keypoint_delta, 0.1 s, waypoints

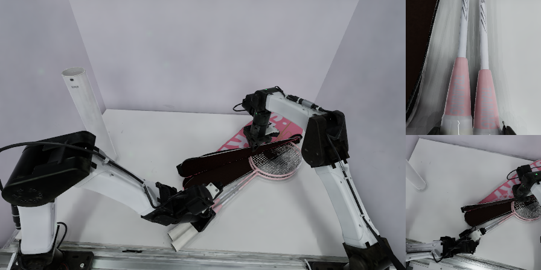R 223 605 608, 0 100 0, -42 0 91, 2. L 31 646 352, 48 76 44, 66 1 -75, 47. Camera 670, 2 66 75, 100 -2 0

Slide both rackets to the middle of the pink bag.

R500500500497501503501501495 L507498505465492554517493486
